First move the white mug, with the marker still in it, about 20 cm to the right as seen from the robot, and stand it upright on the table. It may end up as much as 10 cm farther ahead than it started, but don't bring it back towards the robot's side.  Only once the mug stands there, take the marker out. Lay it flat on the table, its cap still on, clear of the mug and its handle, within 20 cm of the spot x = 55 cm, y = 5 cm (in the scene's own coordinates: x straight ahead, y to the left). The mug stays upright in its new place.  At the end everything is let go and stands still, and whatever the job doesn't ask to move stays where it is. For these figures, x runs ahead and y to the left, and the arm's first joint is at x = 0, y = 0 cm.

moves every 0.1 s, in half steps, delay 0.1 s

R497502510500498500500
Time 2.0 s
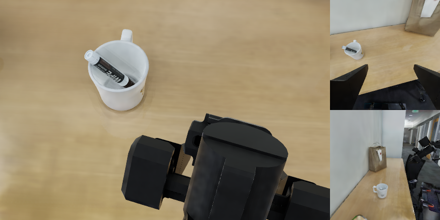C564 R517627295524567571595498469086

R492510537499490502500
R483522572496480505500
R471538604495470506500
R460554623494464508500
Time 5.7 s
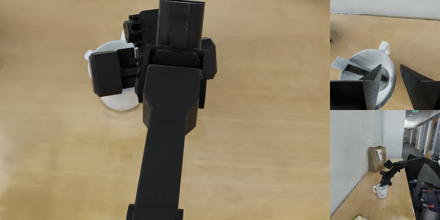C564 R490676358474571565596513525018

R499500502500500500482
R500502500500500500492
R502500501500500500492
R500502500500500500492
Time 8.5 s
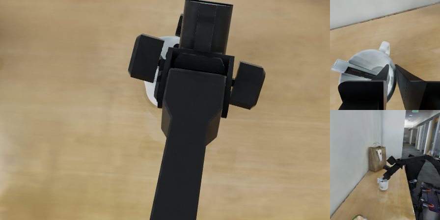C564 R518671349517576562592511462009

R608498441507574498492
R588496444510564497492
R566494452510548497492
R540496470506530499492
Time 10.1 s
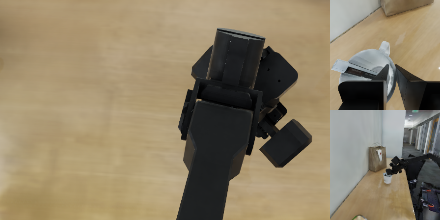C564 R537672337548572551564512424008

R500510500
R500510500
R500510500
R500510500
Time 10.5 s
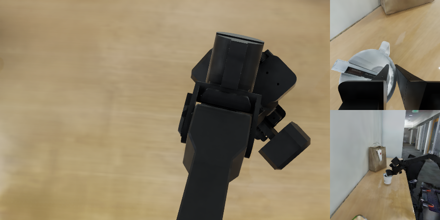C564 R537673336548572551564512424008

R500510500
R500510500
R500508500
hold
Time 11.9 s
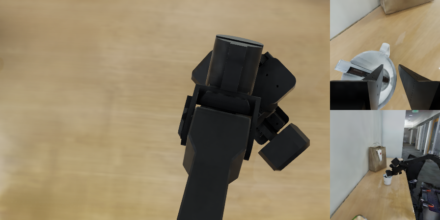C564 R538675337548571551563512423028

hold
R497490498502494497500
R495480494503486492500
R490474493504480491505
R490472493506478489505
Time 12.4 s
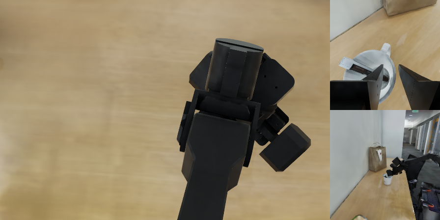C564 R537672336546568556569511429029

R487474498505472486507
R484478501505468484500
R482482507506466482507
R483486509507466480505
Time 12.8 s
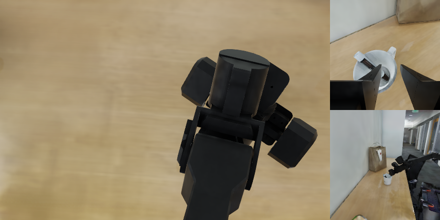C564 R534667336540562568583507445036

R483490509507464480506
R484488508506466482500
R489492504504478488500
R488492506504480491505
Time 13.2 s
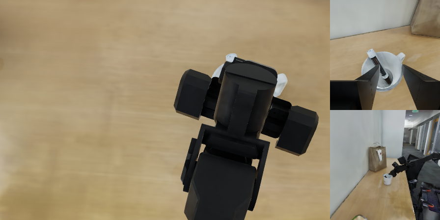C564 R532665338531555577593499463041

R488494506506478489505
R487494508504476488500
R491494506504480488500
R491494506504482491500
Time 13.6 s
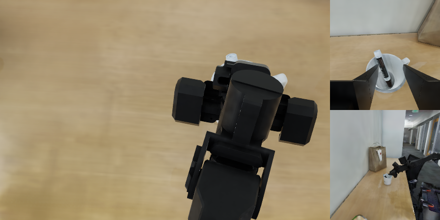C564 R530664339523551583597494477045

R489494504504482491500
R489494504503482492500
R496498502501490496500
R495498504502490494507
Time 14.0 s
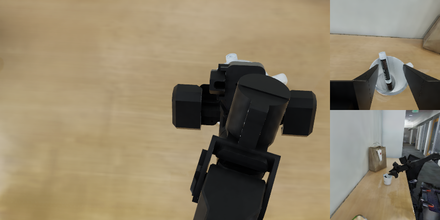C564 R528663340515548587599489488045

R495496504503488492507
R492496504503484492500
R492494504502484491500
R492496504503488492500
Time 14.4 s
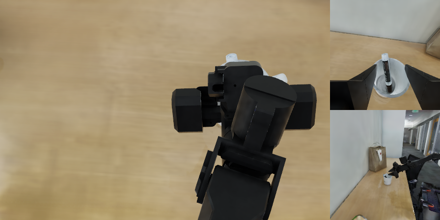C564 R527662341510546588599486497052

R495494504503488492500
R492496504503486492500
R491494506503484492500
R492498504502484491500
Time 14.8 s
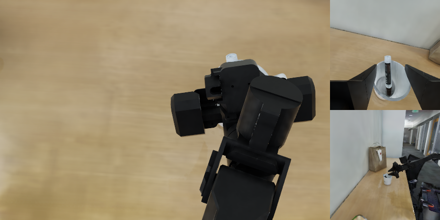C564 R526662342503543590598480507052

R496496502501490496500
hold
hold
hold
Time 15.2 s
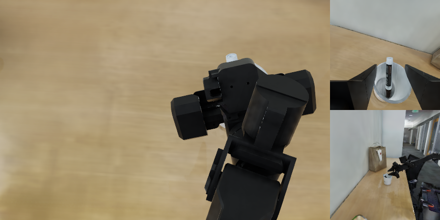C564 R525661342499543590597478511052

hold
R500504510
R502510517
R500514523500502500490
R500514523502502501490
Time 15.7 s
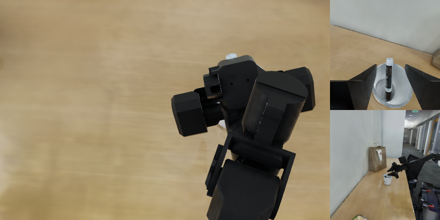C564 R525662344499543590597478511049

R502514524500502503493
R500514523
R499512524
R499512524
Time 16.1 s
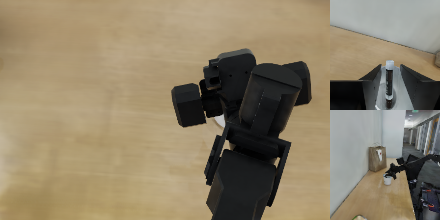C564 R525665349500543590597479510035

R501510521
R498510519
R500504510500500500471
R499500504500500500471
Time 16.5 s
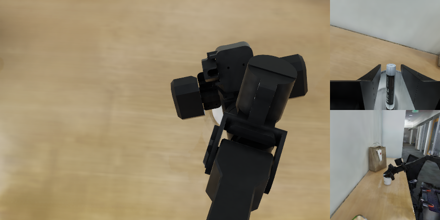C564 R525667352500543590597479510030

R500500500500500500484
R500500500500500500494
R500502500500500500494
R500502500498500499494
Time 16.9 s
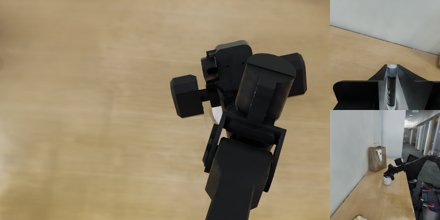C564 R525667353500543590597479510015

R500490500
R500476500
R500470500
R500468500
R498470499
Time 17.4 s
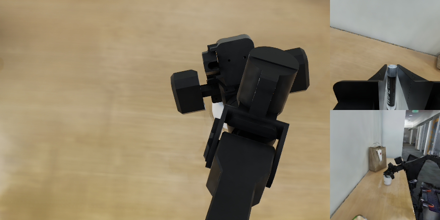C564 R525663353500544590597479510015

R497470498
R498470496
R496472495
R496470495
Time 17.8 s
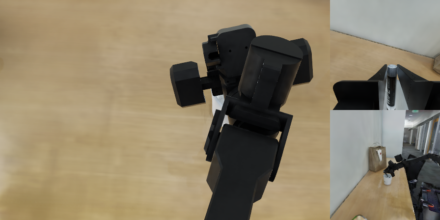C564 R525657352500543590597479510015

R495472496
R494472495
R492472494
R492472494
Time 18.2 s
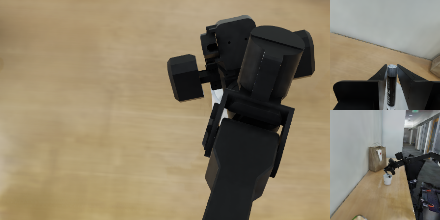C564 R524652352500543590597479510015

R492472491
R492474491
R492472491
R490472493
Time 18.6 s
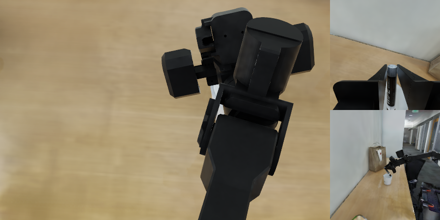C564 R522647350500543590597479510015

R490472493
R492472491
R492472491
R490472493
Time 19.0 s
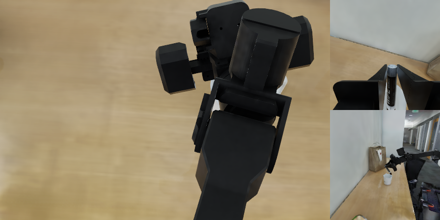C564 R520641349500543590597479510015

R490474493
R490470493
R492474491
R492474491
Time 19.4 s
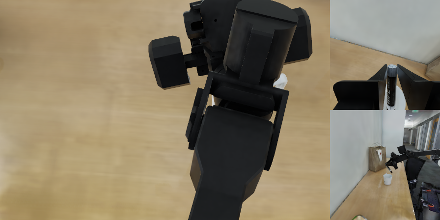C564 R518636348500543590597479510015

R493476492
R495486496
R498494499
hold
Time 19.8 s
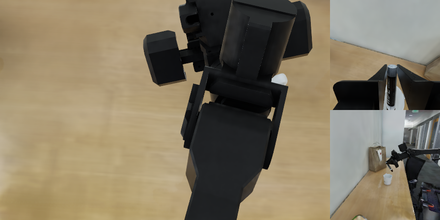C564 R517632347500543590597479510015

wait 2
R500506500498498499490
R490528503489494494490
R479558504477488487490
R466590502464480478490
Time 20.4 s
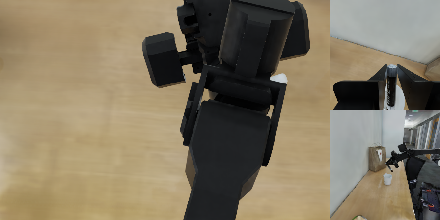C564 R515637347498550587596476516015

R454608495455474473490
R448620486450466470490
R441624472447458470490
R440624460445452470490
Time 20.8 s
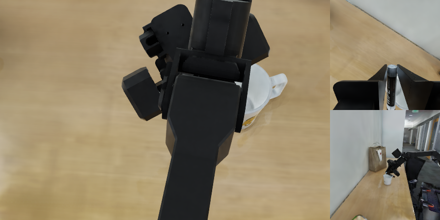C564 R504660344492576564583469547015

R442616448445448470490
R443602439447444474490
R448588436449444478490
R456570436455450483490
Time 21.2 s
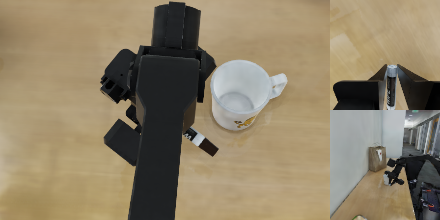C564 R492680333489595528552482583015

R465552443461456488490
R477536457470466493490
R487520475484480495490
R494508488494492498490
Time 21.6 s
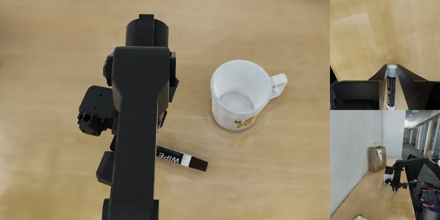C564 R487688324490599504530499595015

R500502497
hold
hold
hold
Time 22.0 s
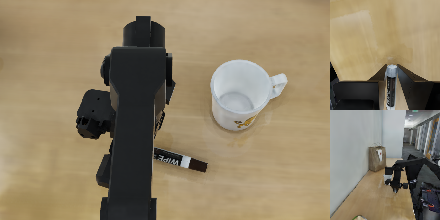C564 R487688324491599504530499595015

hold
R500504500
R500508500
R500510500
R498510499
R498510499
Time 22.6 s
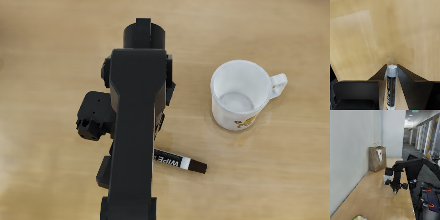C564 R487690324491600504530499595015

R500508500
R500508500
R498508499
R498510499
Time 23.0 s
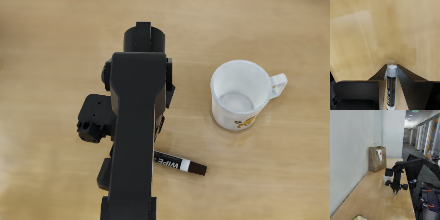C564 R487692324491600504530499595015

R500510500
R500508500
hold
hold
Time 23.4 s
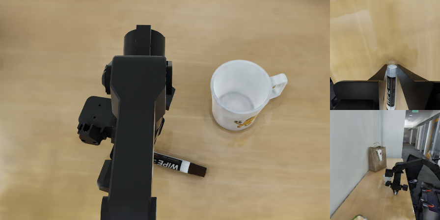C564 R487692324491599504530499595015

hold
hold
R500502500500500500522
R500502500499500502522
R500502500500500500518
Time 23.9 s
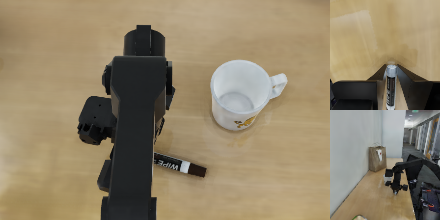C564 R487693324491599504530499595037

hold
hold
hold
hold
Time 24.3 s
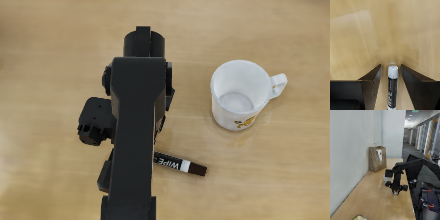C564 R487693324491599504530499595036

hold
R500488500
R500478500
R501474498500500500505
R503476500500500500505
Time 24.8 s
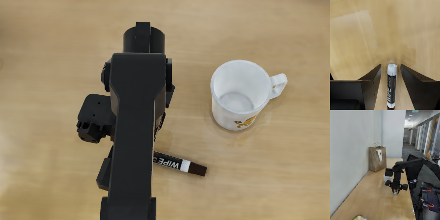C564 R487690324491599504530499595036

R501474498500500500506
R503474500
R501476498499500502505
R500474500
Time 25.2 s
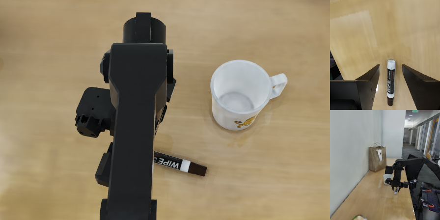C564 R487684324491599504530499595042

R501476498500500500505
R501476498
R501476498500500500505
R501476498
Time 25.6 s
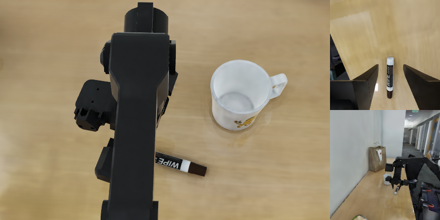C564 R487680324490599504530499595046

R503488500
hold
hold
hold
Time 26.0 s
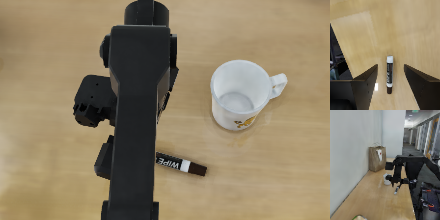C564 R488678324490599504530499595048

hold
hold
hold
hold
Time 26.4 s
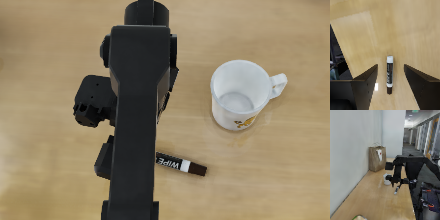C564 R488678324490599504530499595048

hold
hold
hold
hold
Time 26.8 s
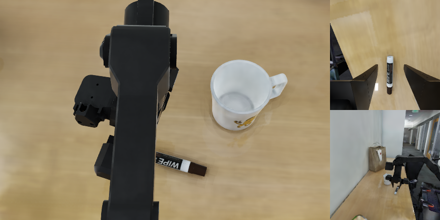C564 R488678324490599504530499595048

hold
hold
hold
hold
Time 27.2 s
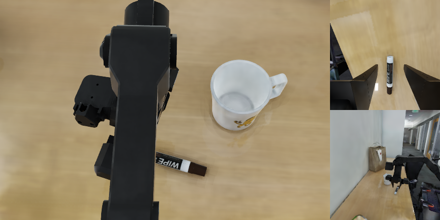C564 R488678324490599504530499595048

done
